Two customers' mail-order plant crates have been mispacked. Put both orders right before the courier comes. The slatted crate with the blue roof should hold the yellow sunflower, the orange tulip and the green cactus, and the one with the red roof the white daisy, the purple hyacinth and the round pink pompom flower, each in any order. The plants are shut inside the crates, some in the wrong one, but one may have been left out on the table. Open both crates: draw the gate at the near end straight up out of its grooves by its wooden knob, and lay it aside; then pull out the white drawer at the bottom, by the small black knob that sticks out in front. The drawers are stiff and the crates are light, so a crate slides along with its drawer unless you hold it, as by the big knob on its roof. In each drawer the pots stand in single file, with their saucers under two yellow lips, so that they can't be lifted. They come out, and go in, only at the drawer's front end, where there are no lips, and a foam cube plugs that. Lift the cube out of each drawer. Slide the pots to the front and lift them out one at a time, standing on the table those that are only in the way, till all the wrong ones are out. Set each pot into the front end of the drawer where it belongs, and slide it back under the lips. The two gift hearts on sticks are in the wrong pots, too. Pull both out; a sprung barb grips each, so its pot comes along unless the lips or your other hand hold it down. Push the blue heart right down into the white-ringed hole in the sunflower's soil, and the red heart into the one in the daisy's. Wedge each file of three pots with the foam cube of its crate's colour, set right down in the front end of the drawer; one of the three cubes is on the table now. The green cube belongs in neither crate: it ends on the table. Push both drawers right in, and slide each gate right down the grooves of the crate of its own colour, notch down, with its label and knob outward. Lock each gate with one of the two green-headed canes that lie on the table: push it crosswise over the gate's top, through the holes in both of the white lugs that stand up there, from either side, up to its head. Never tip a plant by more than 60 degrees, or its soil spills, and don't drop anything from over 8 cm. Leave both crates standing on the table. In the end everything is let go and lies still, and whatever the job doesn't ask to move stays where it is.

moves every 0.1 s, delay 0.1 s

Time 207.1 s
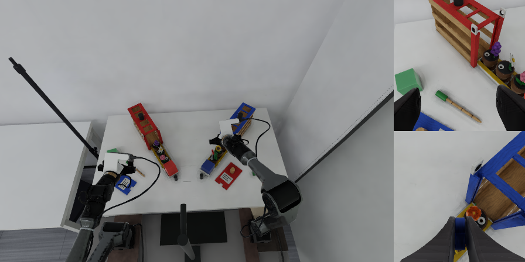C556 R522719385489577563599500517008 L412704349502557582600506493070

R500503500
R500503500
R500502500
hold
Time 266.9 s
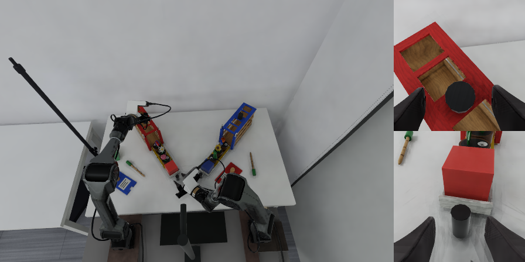C556 R467754348434541563569500572045 L416719419504570571600501494061

R494503509 L501500504
R498501505 L501498503
R500499503 L501499503
R500498503 L501498503
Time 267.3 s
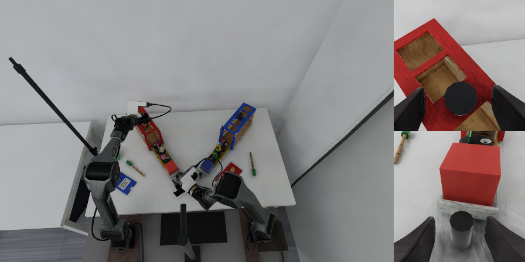C556 R465756350434542563569500572045 L416721420504571571600501494061

R500498503 L501498503
R500498503 L501499502
R500498502
R500498501
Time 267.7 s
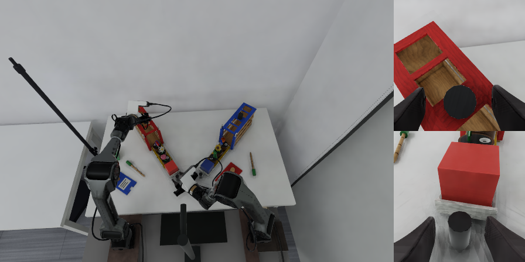C556 R465756350435542563569500572045 L417720421504570571600500493061

R500497500
R500497500
R499497500
R499497500
R500497500
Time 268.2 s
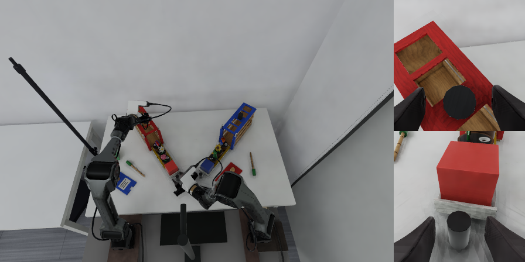C556 R465756350435543563569500572045 L417720421504570571600500494061

R500498500
hold
hold
hold
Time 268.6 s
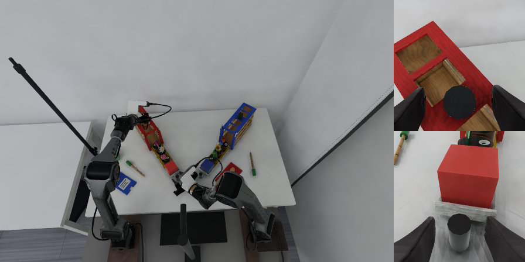C556 R465755350435542563569501572045 L417720421504570571600500494061

R500501500500500500460 L500500500500500500460
R500501500500500500460 L500500500500500500460
R500500500500501500470 L500500500500500500460
R500500500500501500483 L500500500500500500474
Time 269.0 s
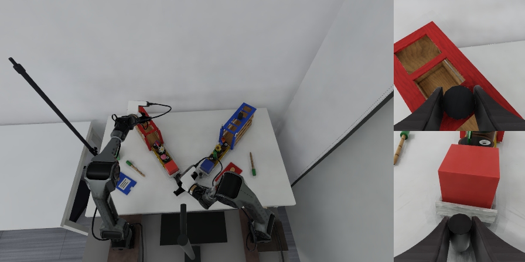C556 R465755350434542563569501572018 L417720421505570571600500493027

R500501500500500500483 L499500500500500500475
R500500500500500500483 L499500500500500500475
L499500500500500500475
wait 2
R495500507 L499500500
R490499515 L498500499
R481499528500502500490 L498500499500501500490
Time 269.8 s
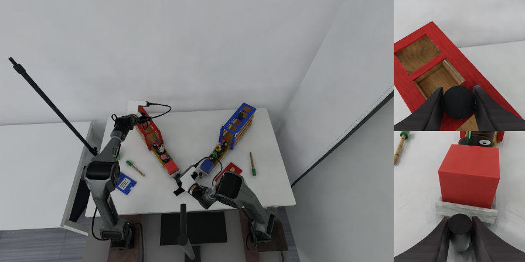C556 R464755351435542563569500572018 L416720421505570571600500494027

R475498539 L500500498
R472497546 L502500497500503500490
R472497549501503501490 L504500496499503500490
R472497549 L504500495499503500490
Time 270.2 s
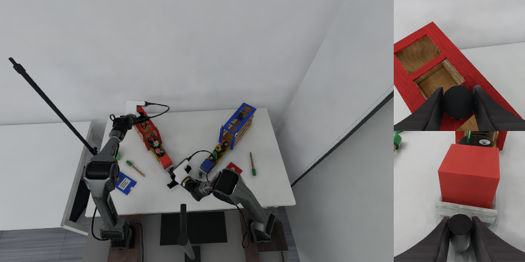C556 R455755361435542563570500571018 L414720421505569572600500493027

R472497549 L505500494499503500490
R473496549500503500490 L504501494499503500490
R473496549 L504501493498503500490
R474496547 L503501493498503500490
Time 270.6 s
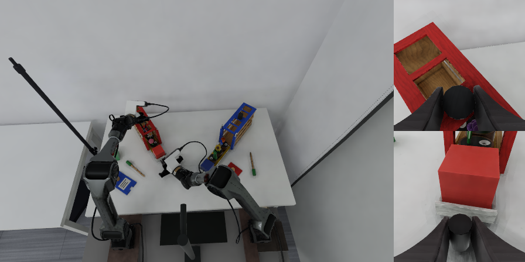C556 R444755375436542565572500570018 L415720421506569572600500491027

R475495545500502500490 L503501493498503500490
R480496538 L503501493
R483496532 L503501493
R488496525 L503501493
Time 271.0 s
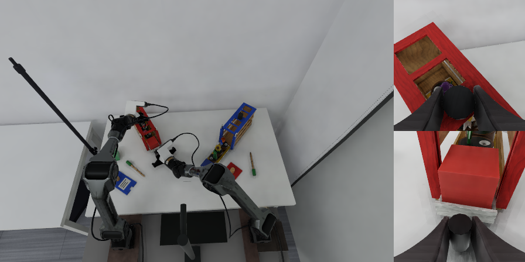C556 R435755388437541566573500568018 L415720421508569572599500489027

R491496520 L503501494
R495496513 L503501495
R499496507 L503501497
R501497504 L503501497
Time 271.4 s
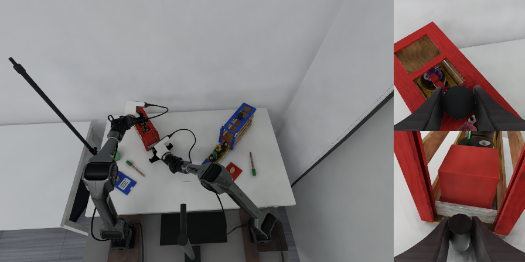C556 R431755393438541567573500568018 L415720420508569572599500489027

R502497503 L504501498
R502496503 L504501498
R502496504 L504501498
R502496503 L504501498
R502496503 L504501498
R502496504499501500528 L504501498499501500535
R502496503499501500528 L504501498499501500535
R502496503499500500521 L503501499500500500528
